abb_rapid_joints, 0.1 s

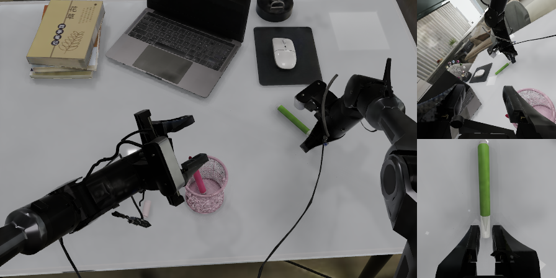R joints -9 120 -85 12 45 -46, 438 -317 15, 18 12 -98, 56 -83 1, 16. L joints -36 100 -53 41 -32 11, 343 -33 198, 56 -80 -22, -66 -27 -70, 54. Camera -5 -23 773, 52 -6 -85, -8 -100 1
T_ROB_R: MoveAbsJ [-8.5,120.0,-84.5,11.6,45.0,-45.7], vmax, fine, tool0;
T_ROB_R: g_MoveTo 16.2;
T_ROB_L: MoveAbsJ [-36.1,100.2,-52.9,40.8,-31.8,11.4], vmax, fine, tool0;
T_ROB_L: g_MoveTo 53.9;

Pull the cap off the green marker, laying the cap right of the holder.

T_ROB_R: MoveAbsJ [-8.3,118.7,-84.4,12.3,46.2,-44.7], vmax, fine, tool0;
T_ROB_R: g_MoveTo 0.0;
T_ROB_L: MoveAbsJ [-31.8,105.6,-59.3,49.7,-39.2,19.0], vmax, fine, tool0;
T_ROB_L: g_MoveTo 49.4;
